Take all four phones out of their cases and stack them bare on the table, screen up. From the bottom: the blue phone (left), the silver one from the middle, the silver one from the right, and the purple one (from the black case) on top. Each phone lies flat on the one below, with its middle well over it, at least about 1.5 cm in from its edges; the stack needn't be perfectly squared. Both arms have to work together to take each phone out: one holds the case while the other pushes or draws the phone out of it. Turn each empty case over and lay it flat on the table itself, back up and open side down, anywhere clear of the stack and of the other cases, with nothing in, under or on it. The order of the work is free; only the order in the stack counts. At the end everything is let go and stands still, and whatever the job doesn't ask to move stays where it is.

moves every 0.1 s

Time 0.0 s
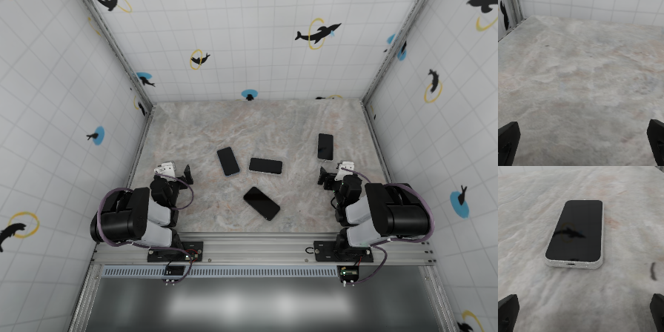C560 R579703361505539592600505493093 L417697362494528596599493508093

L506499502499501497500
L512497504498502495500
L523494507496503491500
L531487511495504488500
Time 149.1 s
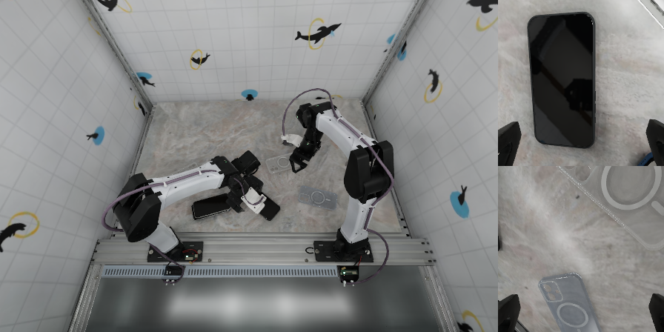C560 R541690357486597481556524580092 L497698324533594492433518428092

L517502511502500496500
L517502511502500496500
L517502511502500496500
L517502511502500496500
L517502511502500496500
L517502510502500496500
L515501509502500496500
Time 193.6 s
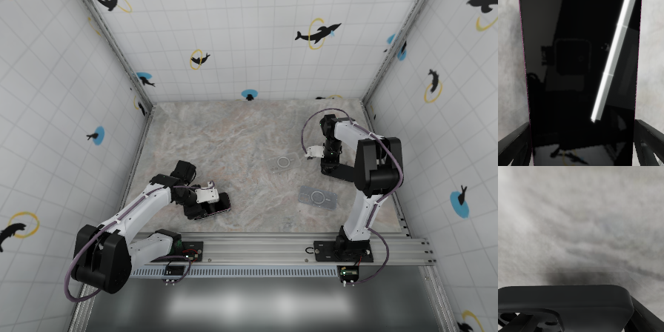C560 R577711364516598493523503597052 L449706322529596504527496404071

R500503492497502501490
R499503492497501501490
R500503492496502501490
R500502492497502501490
R500502492497502501490
R500502492497502501490
R499504494497501503519 L498501496498501502522
R499506495498501505519 L495502492497501503522
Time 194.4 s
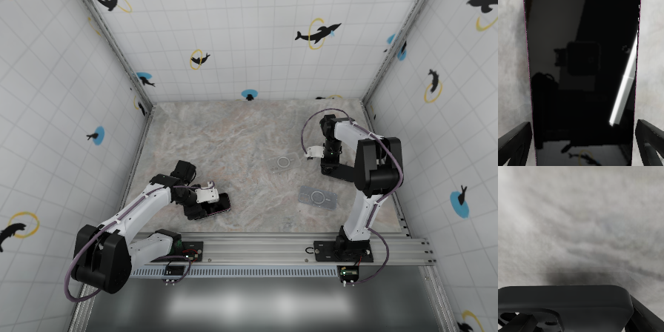C560 R577711364516598492523504597060 L449706322529595505527497404084

R496504497501500509517 L495498494498501502516
R495498504505500512500 L496495496499501502500
R495497505507499515500 L496492493498501502500
R494496505508498517500 L494490489496501503500
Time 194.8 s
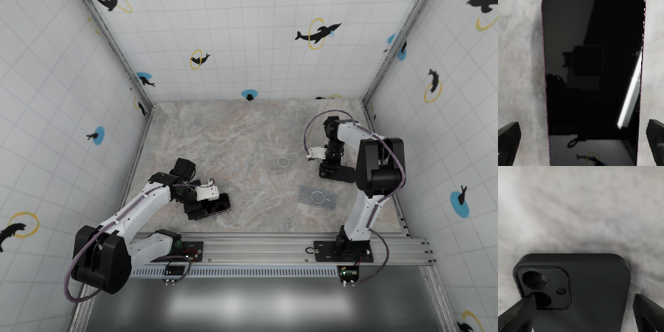C560 R577712363508599493524505597069 L449704324530595507527499404092

R494496504508498516500 L494482486496501503500
R495496502507499515500 L494474485496501503500
R496490500505499511500 L495467492502501501500
R497483498502499508500 L496465497506500500500
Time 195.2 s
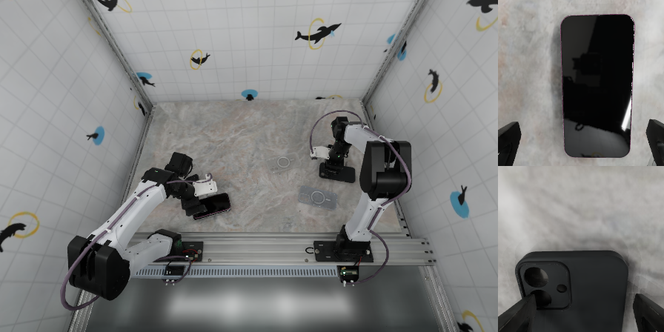C560 R577712363498600496524504597069 L450695326531594511527502404092

R497470498502499506500 L497471502509500500500
R497457497501499504500 L499476506511501499500
R498444505507499503500 L498489502507500500500
R499437517514499503500 L496498498503500502500
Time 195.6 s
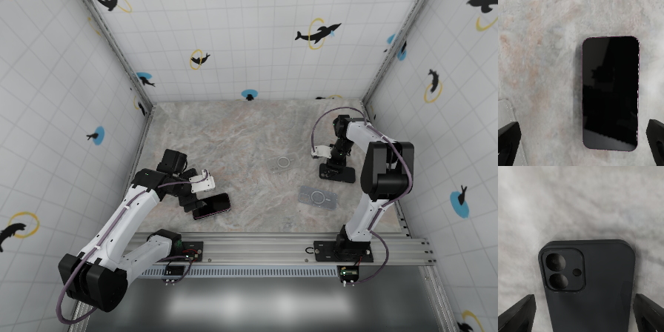C560 R577707360496600491524510597069 L451685329535591523527513405092

R499437522519499503500 L496502496
R499451520516499503500 L496503497
R499459521516499502500 L496503497
R500463522517499502500 L496504497
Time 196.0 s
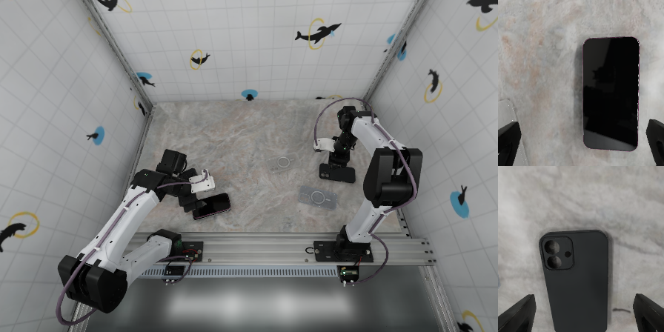C560 R577697363496600500524501597069 L451685329535591523527514405092

R500462525519499502500 L496504497
R500460527520499502500 L496504497
R500461529520499502500 L496504497
R500463529520499502500 L496504497
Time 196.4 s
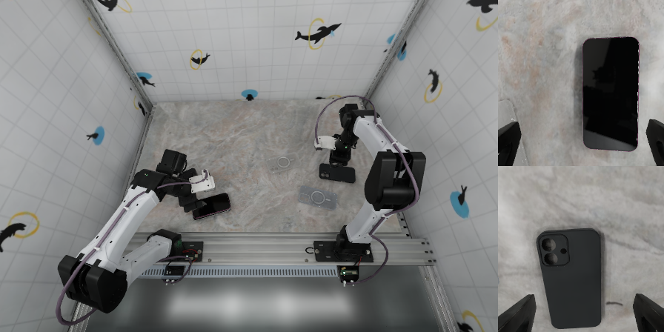C560 R577694364496600504524497597069 L451685328535591523527514405092

R500469526517499501500 L495505495498500503500
R500473523515498500500 L495507493496499502500
R500477521513498499500 L495509491495499502500
R500479520512498499500 L496511490493499502500
R501479520512498499500 L496510490494499502500
R502479520512499499500 L496510490494499502500
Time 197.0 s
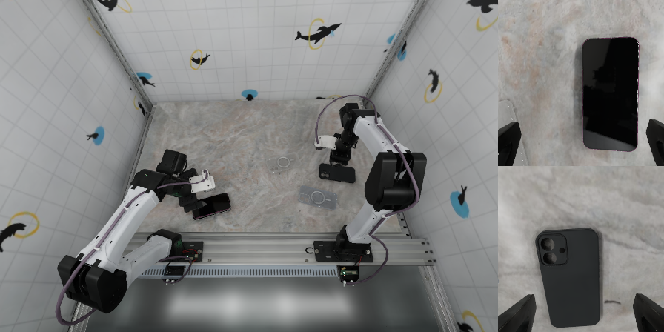C560 R577693364496600505524496597069 L451685328535591523527514405092

R502479520512499499500 L496510491494499502500
R501479520512499499500 L496510491494499502500
R501479520512499499500 L496510491494499502500
R501479520512499499500 L496510491494499502500
R501479520512499499500 L496510491494499502500
R501479520512499499500 L496510491494500502500
R501480519512499500500 L496509492495500502500
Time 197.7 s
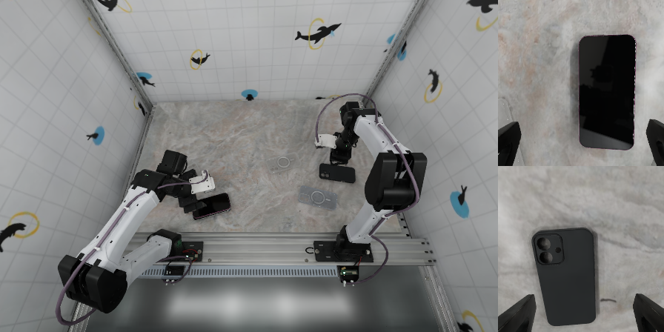C560 R577692365497600506524495597069 L450686328534591522527513405092

R501483515510499500500 L497507495496500501500
R501488511508499500500 L498505496
R501493509506499500500 L499505497
R500494508505499500500 L498505497
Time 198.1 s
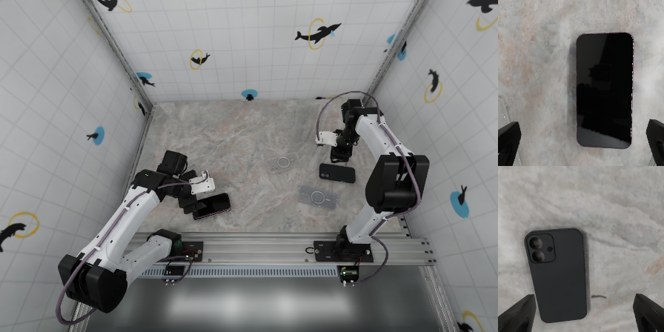C560 R577689367497599511523490597070 L450686327534592521527511404092

R500495507504499500500 L498505497
R500494507504499500500 L499505497
R501494506504499500500 L499505497
R501494507504499500500 L498505497
R500495507504499500500 L499505497
R500494507505499500500 L499505497
R500495507505499500500 L499505497
R501495507504499500500 L499505497
R501495506504500500500 L499505497
R500495506504500500500 L499504497
R501495506504500500500 L499502498
R500495506504500500500
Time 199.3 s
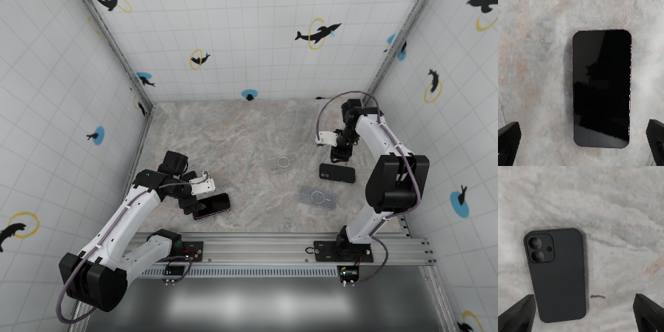C560 R577689367497599511523490597070 L450687326534592519527510404092

R500495506504500500500
R500495506504500500500
R500495506504500500500
R501495506504500500500
R501495506504500500500
R500496504
R500497503
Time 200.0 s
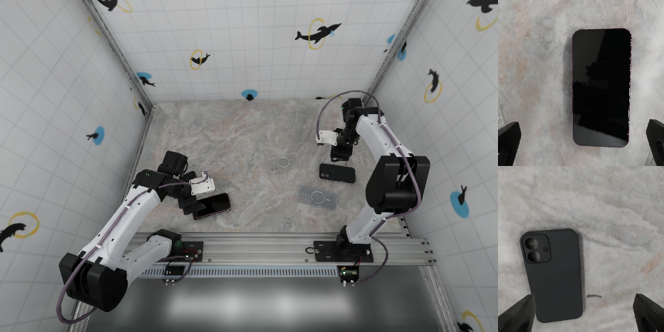C560 R577689368497599513523488596070 L450687326533592519528509404092

R500498503
R500499502
R500499502
R500499502
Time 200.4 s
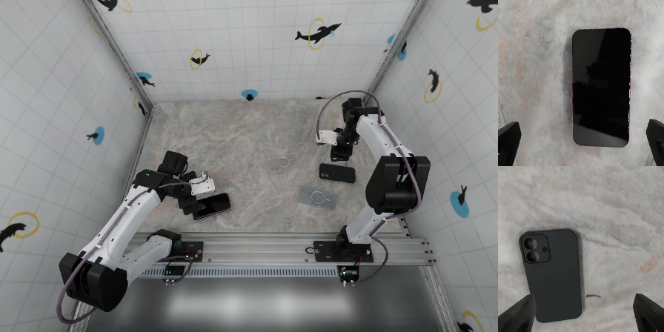C560 R577688368497599514523487596070 L450687326533592519527510404092

R500499502
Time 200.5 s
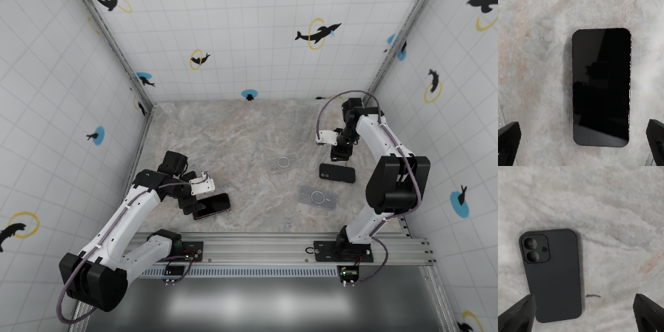C560 R577688368497599514523487596070 L450687326533592519527510404092

done
